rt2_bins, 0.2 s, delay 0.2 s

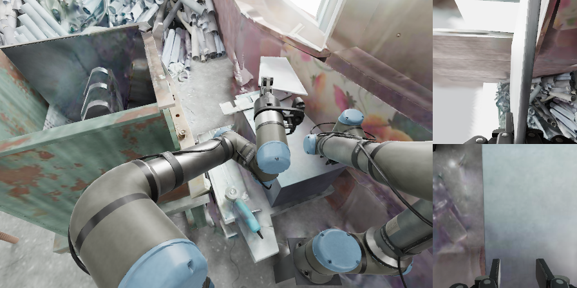R 434 -449 67, 5 -6 -100, 95 30 3, 40. L 437 -74 531, 100 -8 2, 2 -6 -100, 7. Camera -127 66 920, 62 3 -79, 1 -100 -3

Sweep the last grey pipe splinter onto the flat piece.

0 128 128 128 128 128 128 139 157 111 74 127 127 124 255
